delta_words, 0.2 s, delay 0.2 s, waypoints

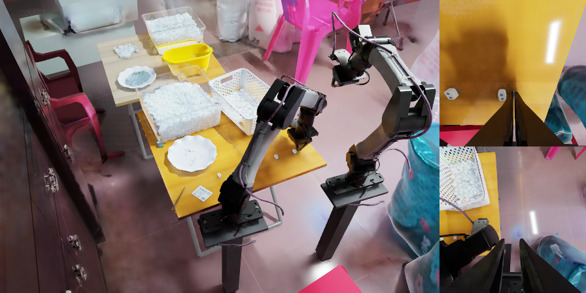R 419 732 1015, -17 87 45, 94 1 34, 23. L 307 975 926, -1 100 -1, 93 1 37, 1. Camera 991, 0 72 69, 100 1 0

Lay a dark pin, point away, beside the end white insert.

R right 0 tipaway 0 open 1 L right 5 up 10 away 5 tipaway 0 open 4
